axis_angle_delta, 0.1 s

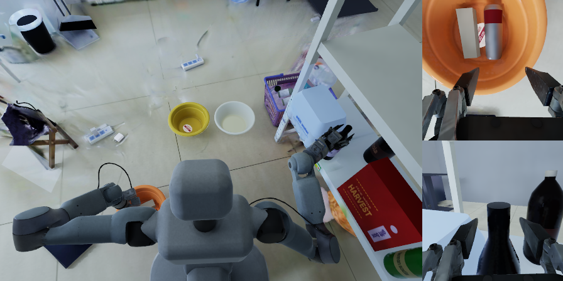R 419 -659 626, 53 -85 0, -85 -53 0, 61. L 185 408 214, -4 -6 -100, -92 -38 6, 65. Camera -187 -20 1618, 50 -1 -86, -4 -100 -1

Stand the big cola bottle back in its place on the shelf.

right position: 0.0 0.0 0.2; gripper: 6.1
left gripper: 6.6
